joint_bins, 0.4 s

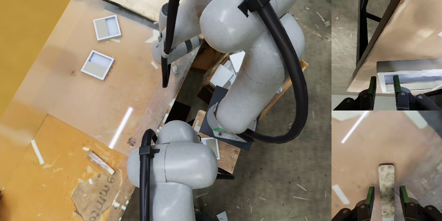R joints -17 10 -11 -157 8 167 13, 338 -473 19, 0 0 -100, -74 -68 0, 46. L joints -55 58 -20 -129 -111 160 21, -22 -93 -196, -52 -27 -81, 46 -89 0, 32. Camera 165 8 1007, 9 -22 -97, -93 -37 0

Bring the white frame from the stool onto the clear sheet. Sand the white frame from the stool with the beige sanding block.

128 128 128 128 128 129 128 130 129 128 127 128 128 129 128 89
